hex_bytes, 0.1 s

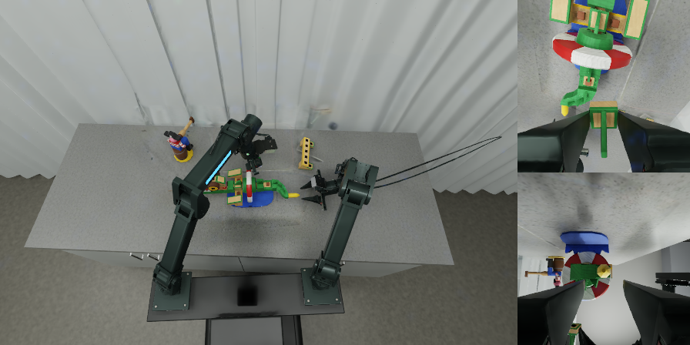R 181 1028 437, -90 42 -3, 4 0 -100, 45. L -18 890 507, 26 96 7, -24 0 97, 31. Camera 1137, -1 89 46, 100 1 0

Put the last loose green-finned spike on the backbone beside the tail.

8008008008008008007C27CD7B49348267FD891D10
